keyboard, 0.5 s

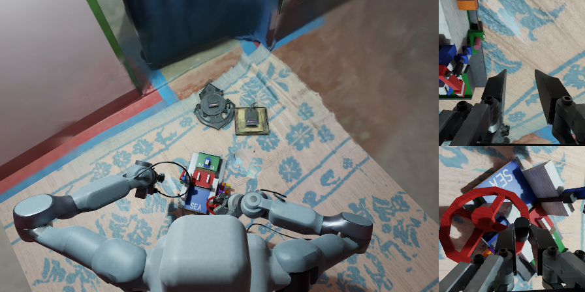R -24 1326 219, -51 84 21, -58 -51 64, 15. L -292 1335 336, 5 97 24, -97 0 23, 29. Camera 1555, 0 94 35, 100 0 0

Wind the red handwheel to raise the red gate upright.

R> d43 f14 s24 i1 x15
